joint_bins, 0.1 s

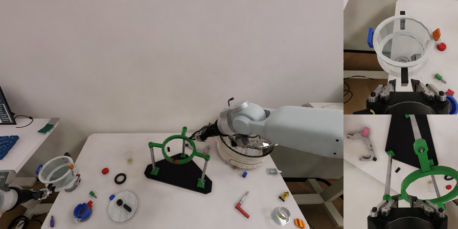R joints 47 44 -96 94 -84 25 6, 600 -87 280, 43 52 -74, -76 65 1, 24. L joints 103 38 -4 -105 -127 -11 3, 405 529 140, 50 4 -87, 8 -100 0, 33. Camera 100 -9 833, 76 2 -65, 2 -100 -1

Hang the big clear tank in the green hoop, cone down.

128 128 128 128 128 128 128 71 131 127 126 129 128 128 127 97
